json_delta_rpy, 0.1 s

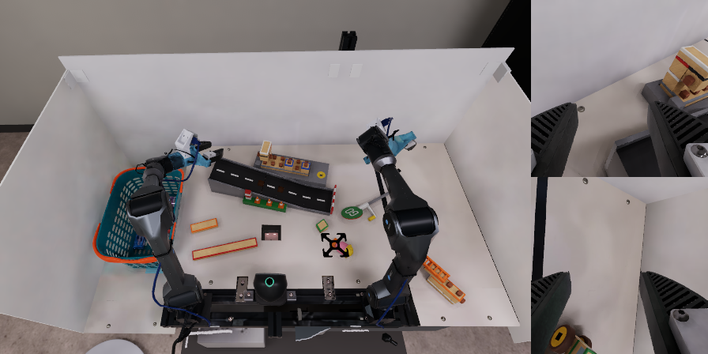R 432 -389 207, 37 -61 -70, 9 -73 68, 61. L 525 248 128, 65 -66 -38, -65 -74 18, 60. Camera -196 35 1006, 56 2 -83, 0 -100 -2

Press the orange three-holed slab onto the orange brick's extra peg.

{"right": {"position": {"x": -7.4, "y": -7.7, "z": -1.4}, "rotation": {"roll": 0.2, "pitch": 1.6, "yaw": 0.2}}}
